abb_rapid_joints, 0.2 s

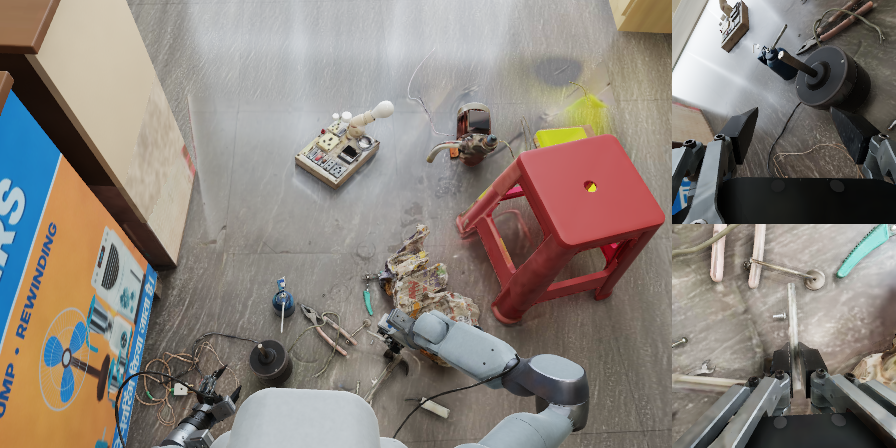R joints -13 46 -70 76 47 -26 -14, 420 -178 50, 15 29 -95, 88 -47 0, 9. L joints 117 -64 -35 -111 31 -10 7, 264 237 194, 78 -31 -54, -62 -51 -60, 69. Camera 20 -23 1560, 46 1 -89, 5 -100 2
T_ROB_R: MoveAbsJ [-13.0,46.5,-70.0,76.1,47.1,-26.0,-13.9], vmax, fine, tool0;
T_ROB_R: g_MoveTo 9.0;
T_ROB_L: MoveAbsJ [117.2,-64.1,-34.8,-111.4,31.4,-9.9,7.4], vmax, fine, tool0;
T_ROB_L: g_MoveTo 68.7;

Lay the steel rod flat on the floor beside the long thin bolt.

T_ROB_R: MoveAbsJ [-12.3,44.0,-70.4,85.0,46.2,-28.1,-11.6], vmax, fine, tool0;
T_ROB_R: g_MoveTo 0.0;
T_ROB_L: g_MoveTo 69.7;
